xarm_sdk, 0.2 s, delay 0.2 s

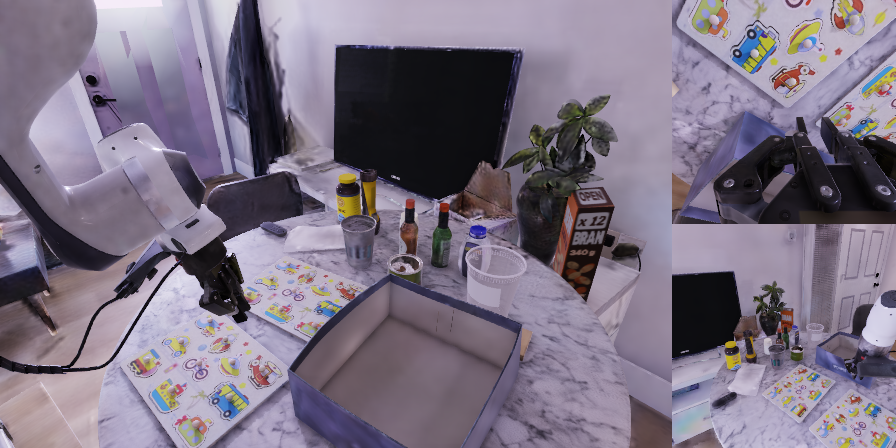R 420 61 151, 20 -23 -95, 78 63 1, 23. Camera 147 -421 599, 66 58 -48, 64 -77 -6
arm.set_servo_cartesian([420.0, 60.8, 150.7, 179.3, 17.8, 128.8])
arm.set_gripper_position(219)

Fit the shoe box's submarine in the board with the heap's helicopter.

arm.set_servo_cartesian([432.4, 64.3, 150.4, 179.6, 16.8, 128.8])
arm.set_gripper_position(223)
